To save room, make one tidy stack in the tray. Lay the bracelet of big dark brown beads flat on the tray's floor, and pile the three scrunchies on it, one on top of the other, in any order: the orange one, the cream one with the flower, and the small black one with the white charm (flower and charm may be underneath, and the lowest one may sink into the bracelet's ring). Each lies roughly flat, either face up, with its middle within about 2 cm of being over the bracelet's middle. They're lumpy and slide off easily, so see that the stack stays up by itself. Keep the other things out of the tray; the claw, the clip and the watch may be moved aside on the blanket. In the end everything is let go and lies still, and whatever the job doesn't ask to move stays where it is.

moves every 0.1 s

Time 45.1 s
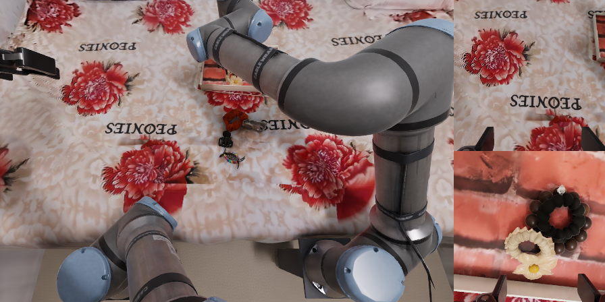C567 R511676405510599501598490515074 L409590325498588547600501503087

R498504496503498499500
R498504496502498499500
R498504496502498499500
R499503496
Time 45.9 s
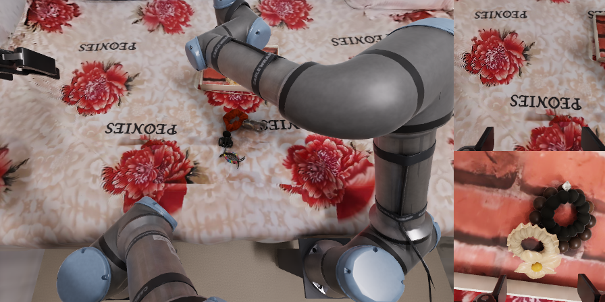C567 R511677404512599505598488517074 L409590325498588547600501503087

R499503497502499499500
R499503497
R499503497502498499500
R499503497
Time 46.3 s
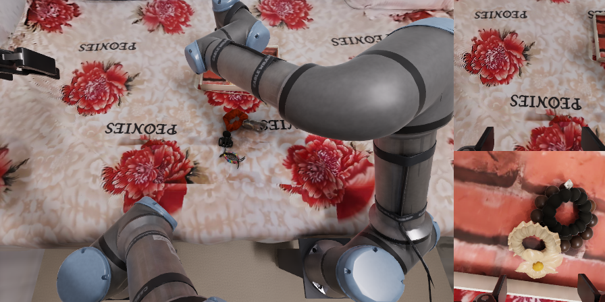C567 R510678403512599506598487517074 L409590325498588547600501503087

R499502497
R499502498
R499501498
hold
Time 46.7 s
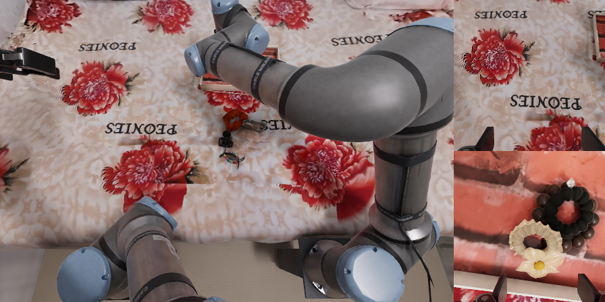C567 R510679403513599507597486518074 L409590325498588547600501503087

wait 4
R501505503501498500500
R501509505501497500500
R502513506501497500500
R502516505
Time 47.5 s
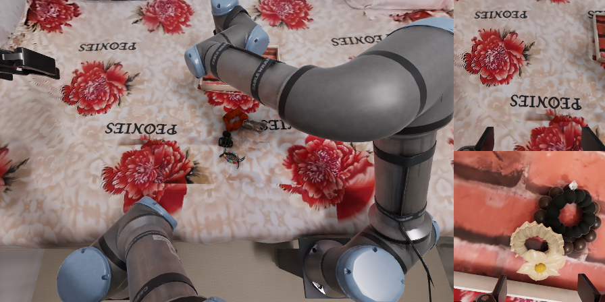C567 R510679403512599508597486520074 L409590325498588547600501503087

R503519503
R503519502
R503519502
R504520502
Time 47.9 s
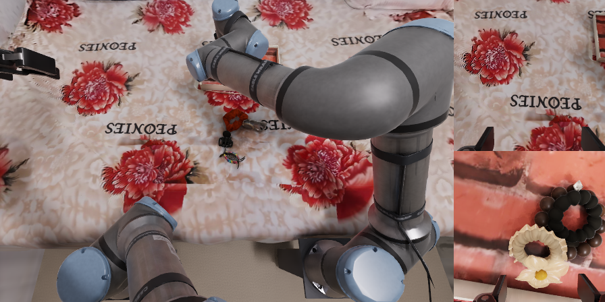C567 R510683404512599509597486521074 L409590325498588547600501503087

R504520502
R504520501
R503517501
R503515501
